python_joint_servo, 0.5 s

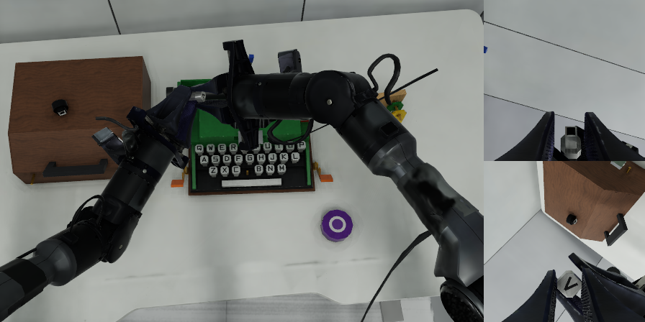R joints 31 100 -88 42 42 75, 382 12 293, 37 73 -58, -78 -10 -62, 16. L joints -35 95 -42 -6 -53 -106, 385 42 280, 84 -53 7, 12 32 94, 20. Camera 23 -17 946, 37 -2 -93, -7 -100 0
right.servo_j([0.539, 1.745, -1.540, 0.736, 0.737, 1.302])
right.gripper.move(0.016)
left.servo_j([-0.619, 1.666, -0.733, -0.100, -0.930, -1.842])
left.gripper.move(0.020)

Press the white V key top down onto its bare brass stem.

right.servo_j([0.496, 1.726, -1.509, 0.741, 0.804, 1.135])
right.gripper.move(0.001)
left.servo_j([-0.551, 1.579, -0.619, -0.035, -0.885, -1.813])
left.gripper.move(0.037)
